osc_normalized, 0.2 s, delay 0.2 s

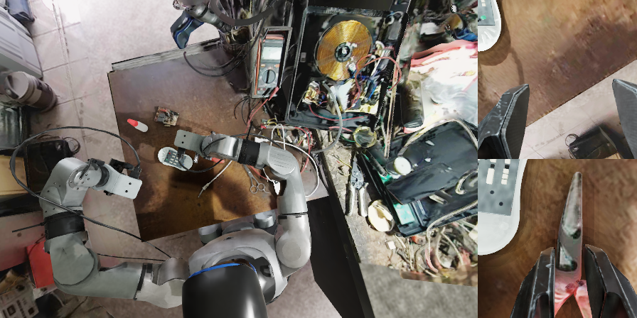R 326 44 18, 23 42 -88, 86 -50 -2, 17. L 272 241 102, -12 -13 -98, -80 60 2, 54. Camera 199 -59 705, 8 -3 -100, -26 -96 1

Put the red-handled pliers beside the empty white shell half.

[0.002, 0.001, -0.001, 0.000, 0.000, 0.000, 1.00, 0.000, 0.000, 0.000, 0.000, 0.000, 0.000, -0.32]
